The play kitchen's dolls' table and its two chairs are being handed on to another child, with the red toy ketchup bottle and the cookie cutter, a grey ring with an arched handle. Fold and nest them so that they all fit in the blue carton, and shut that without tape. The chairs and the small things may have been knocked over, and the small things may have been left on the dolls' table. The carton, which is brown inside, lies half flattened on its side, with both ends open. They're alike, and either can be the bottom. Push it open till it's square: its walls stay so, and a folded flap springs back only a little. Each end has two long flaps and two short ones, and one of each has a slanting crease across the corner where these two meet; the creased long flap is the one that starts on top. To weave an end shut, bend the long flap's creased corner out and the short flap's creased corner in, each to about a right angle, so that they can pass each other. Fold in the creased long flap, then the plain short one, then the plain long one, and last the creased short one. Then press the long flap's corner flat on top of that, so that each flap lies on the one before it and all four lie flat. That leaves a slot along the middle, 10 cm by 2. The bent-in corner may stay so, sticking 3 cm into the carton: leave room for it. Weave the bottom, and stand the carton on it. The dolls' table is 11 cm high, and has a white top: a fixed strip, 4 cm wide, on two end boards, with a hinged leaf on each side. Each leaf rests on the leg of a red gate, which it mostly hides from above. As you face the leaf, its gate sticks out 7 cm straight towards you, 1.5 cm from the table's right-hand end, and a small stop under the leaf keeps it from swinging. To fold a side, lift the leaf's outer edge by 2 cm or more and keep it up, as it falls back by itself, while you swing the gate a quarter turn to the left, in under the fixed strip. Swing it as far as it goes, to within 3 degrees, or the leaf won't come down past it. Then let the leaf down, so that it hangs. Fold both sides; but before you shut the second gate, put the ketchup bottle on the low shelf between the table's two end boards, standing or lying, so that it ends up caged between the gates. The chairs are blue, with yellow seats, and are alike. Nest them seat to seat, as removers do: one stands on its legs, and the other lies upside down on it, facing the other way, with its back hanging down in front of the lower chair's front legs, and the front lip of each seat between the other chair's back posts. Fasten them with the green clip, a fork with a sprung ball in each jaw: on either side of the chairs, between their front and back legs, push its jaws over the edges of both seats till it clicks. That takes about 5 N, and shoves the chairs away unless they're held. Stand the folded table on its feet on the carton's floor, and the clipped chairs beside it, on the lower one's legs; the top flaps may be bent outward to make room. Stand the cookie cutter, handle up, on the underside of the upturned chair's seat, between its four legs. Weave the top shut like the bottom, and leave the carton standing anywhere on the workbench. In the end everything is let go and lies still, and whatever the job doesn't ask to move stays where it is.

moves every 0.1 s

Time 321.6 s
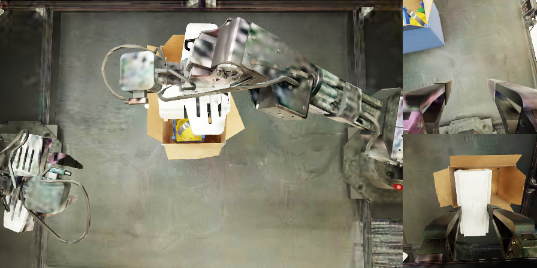C584 R496631280478597501495498600041 L441649243546588492518500598049

R501492505501503503490
R502490503501502503490
R503490502501502503490
R504490502
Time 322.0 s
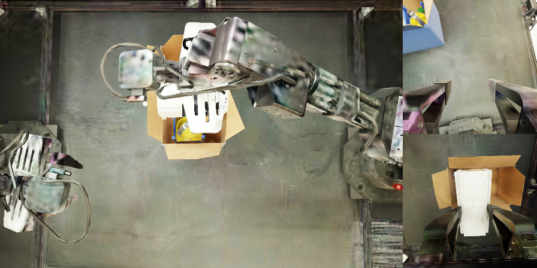C584 R495631281477597502496498600041 L441649243546588492518500598049

R504489502
R504488501
R503489500
R502492499
